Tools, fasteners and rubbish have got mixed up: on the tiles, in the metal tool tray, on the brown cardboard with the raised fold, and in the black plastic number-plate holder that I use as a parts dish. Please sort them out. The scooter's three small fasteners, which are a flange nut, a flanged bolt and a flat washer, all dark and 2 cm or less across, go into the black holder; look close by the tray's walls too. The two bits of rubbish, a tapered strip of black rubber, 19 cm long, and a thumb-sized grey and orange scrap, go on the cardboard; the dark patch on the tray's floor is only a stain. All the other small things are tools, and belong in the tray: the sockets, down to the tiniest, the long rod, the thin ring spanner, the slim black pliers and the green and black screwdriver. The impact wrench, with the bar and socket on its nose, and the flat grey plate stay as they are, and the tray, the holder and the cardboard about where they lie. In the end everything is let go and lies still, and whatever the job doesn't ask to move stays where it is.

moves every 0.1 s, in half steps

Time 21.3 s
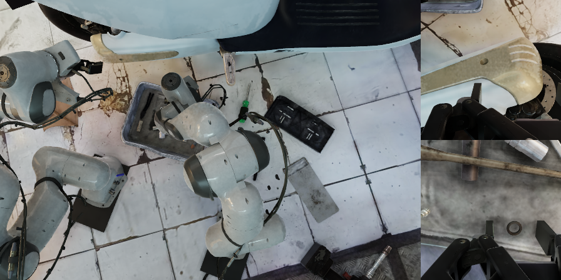C582 R460833337500600500400500507055e505689265 L393737353517587546405502531089e358695206

R501500497500500500460
R501500497500500500460
R501500497500500500460
R503500497500500500460
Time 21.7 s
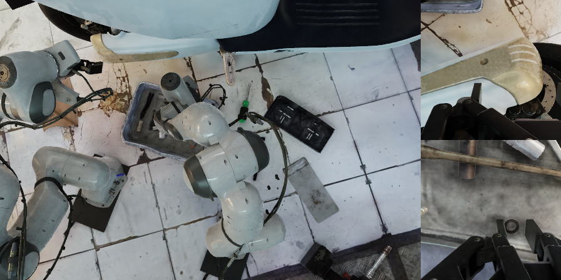C582 R459833338500600501400500507026e505689264 L393737353517587546405502531089e358695206

R506502494498500501469
R508504493497500499478
R508504491497500499483
R508504491497500499483
R508504491497500499483
R506504492
R506504492
R506504492
R506504492
R506492492
R506478492
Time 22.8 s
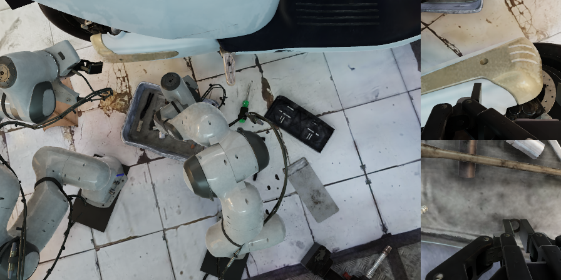C582 R460833338500600501400500507017e505688264 L393737353517587546405502531089e358695206

R511458488
R513440487
R521422482
R526410476
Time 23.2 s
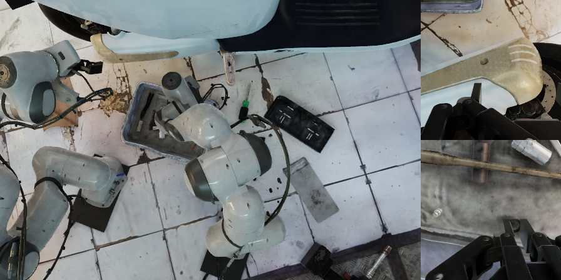C582 R463829336502600499400502509017e506686262 L393737353517587546405502531089e358695206

R518424479
R509440484
R497458491501496504490
R490470495501496504490
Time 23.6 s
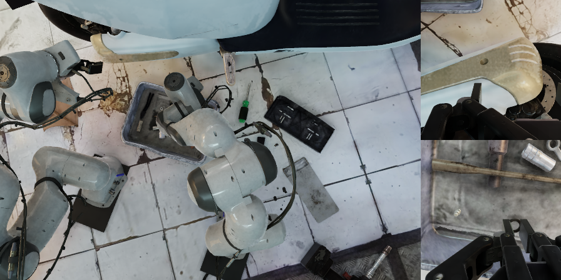C582 R466824333503600499400503509017e508682257 L393737353517587546405502531089e358695206

R487474500502496506490
R486476503502496506490
R489476504501496504490
R493482504
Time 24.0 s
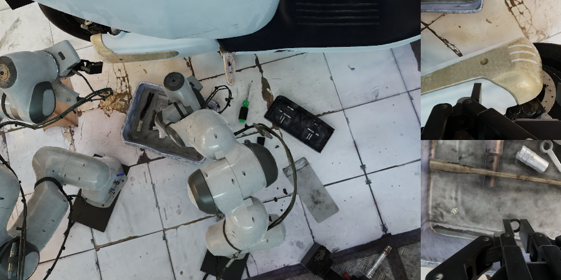C582 R465822333501600500400501508017e508681255 L393737353517587546405502531089e358695206

R498490501
hold
hold
R502504499
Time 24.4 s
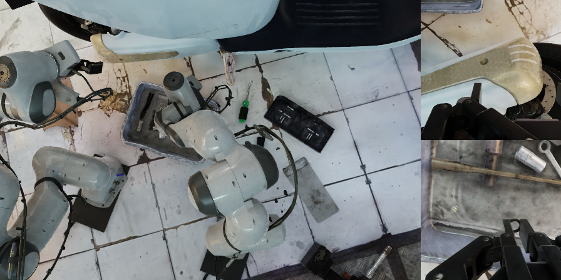C582 R465820333501600500400501507017e509680254 L393737353517587546405502531089e358695206

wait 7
R521492487
R545482470
R545480470
R559470461504500499490
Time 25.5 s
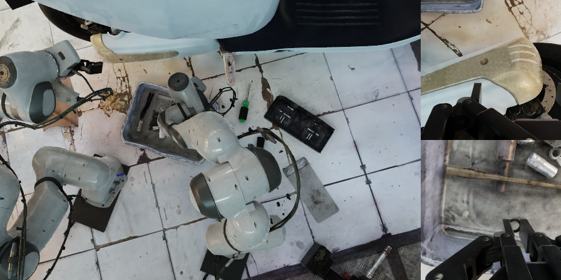C582 R469820331501600499400501507017e510679252 L393737353517587546405502531089e358695206

R566464452506500498490
R574460443506500498490
R562464452506500500490
R567464454508500499490
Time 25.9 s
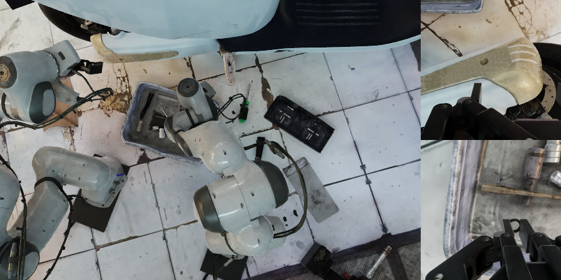C582 R479816324502600498400502508017e513674244 L393737353517587546405502531089e358695206

R571466455509500501490
R579466454509500501490
R567472462509500501490
R573474467508498499490
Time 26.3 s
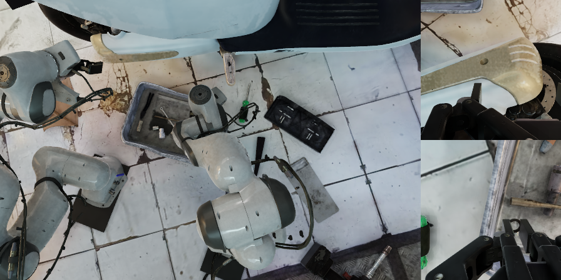C582 R488813319502600499400502508017e515671236 L393737353517587546405502531089e358695206

R578476467508498499490
R588478466508500499490
R574480475509500501490
R577482478509500501490
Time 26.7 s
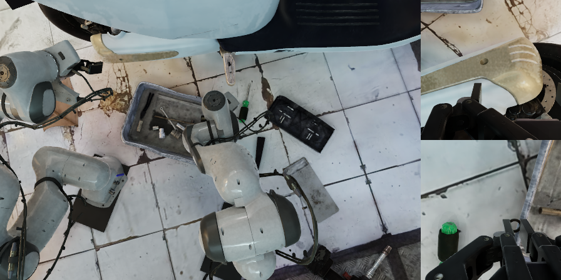C582 R501811313503600499400503507017e517669227 L393737353517587546405502531089e358695206

R580486479509500501490
R588488481507500502490
R573490486507500502490
R577490491507500502490
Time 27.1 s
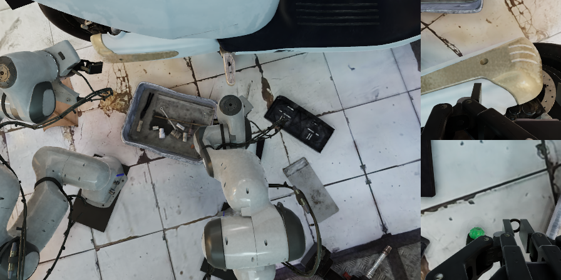C582 R511811310503600499400503508017e519668223 L393737353517587546405502531089e358695206

R580492494507498502490
R591494494507498502490
R575496498506500500490
R578498499506500500490
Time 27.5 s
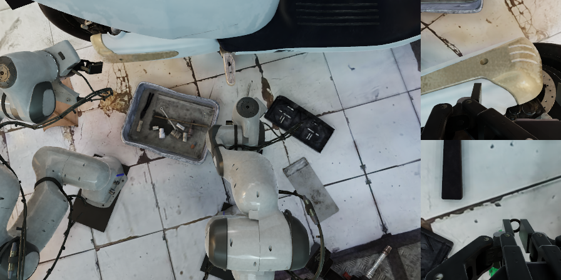C582 R524811308502600499400502508017e521668221 L393737353517587546405502531089e358695206

R581500502506500500490
R592502505506498500490
R580500505506498500490
R583504508506498498490
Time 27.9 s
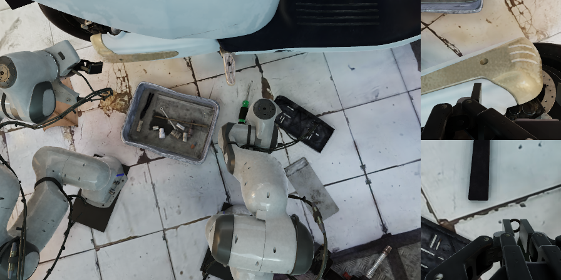C582 R535811307501600499400501508017e522668221 L393737353517587546405502531089e358695206

R586508511
R596512514
R584512516
R589516520
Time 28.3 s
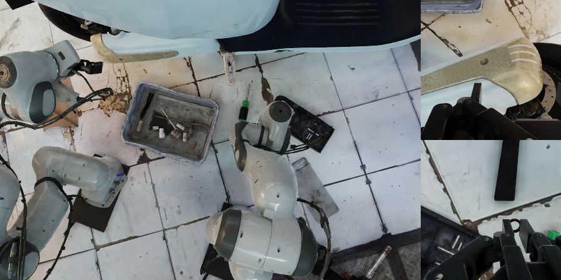C582 R546811306500600500400500508017e524668221 L393737353517587546405502531089e358695206

R592518524501498497490
R604520526
R587518525
R587520527
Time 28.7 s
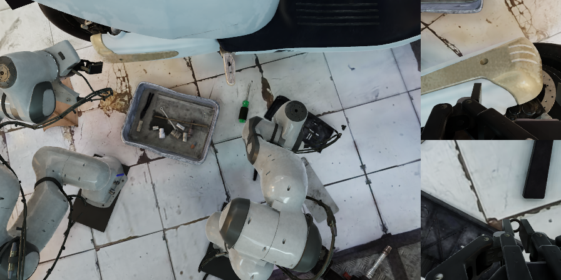C582 R558813307500600500400500508017e527669226 L393737353517587546405502531089e358695206

R590522529
R599522530
R583520527
R587524527
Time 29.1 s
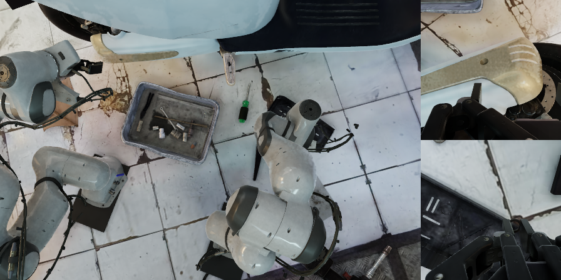C582 R570815308499600500400499508017e531671232 L393737353517587546405502531089e358695206

R591528531
R602530533501498497490
R584526529
R579538528
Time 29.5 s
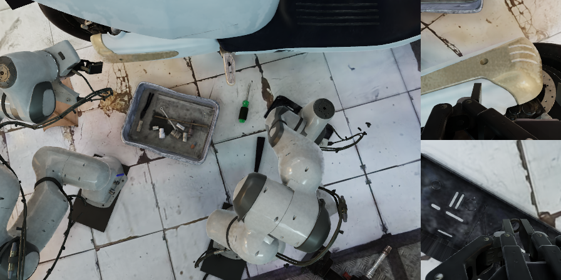C582 R581817310499600500400499507017e535673238 L393737353517587546405502531089e358695206

R568546526
R563550525
R556542523
R545542521
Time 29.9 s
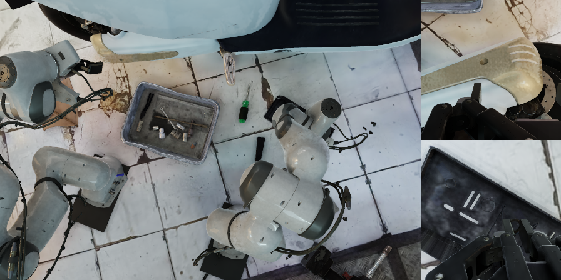C582 R587822311498600499400498507017e538676244 L393737353517587546405502531089e358695206

R534540520
R526538521
R522534520
R519528519
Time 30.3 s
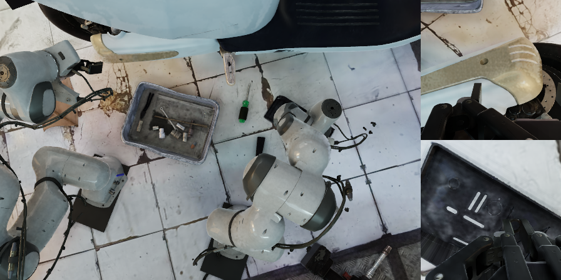C582 R589827311499600499400499507017e540678248 L393737353517587546405502531089e358695206

R518526517
R518524517
R516526516
R516524516
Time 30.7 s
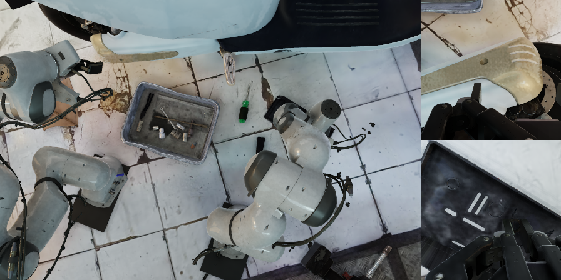C582 R589830311499600499400499507017e541680250 L393737353517587546405502531089e358695206

R516520516
R516514516
R517508518
R516506516
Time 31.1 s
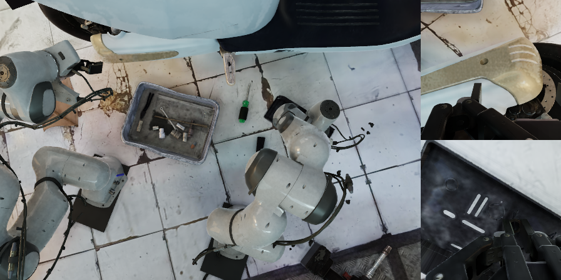C582 R589831311499600499400499507017e542681252 L393737353517587546405502531089e358695206

R516506516503500497514
R513506513501500497514
R509506508502500499514
R504504505502500499506
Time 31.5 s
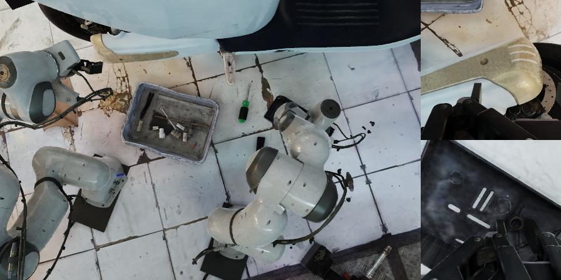C582 R591832313500600500400500507031e542681253 L393737353517587546405502531089e358695206

hold
hold
hold
hold
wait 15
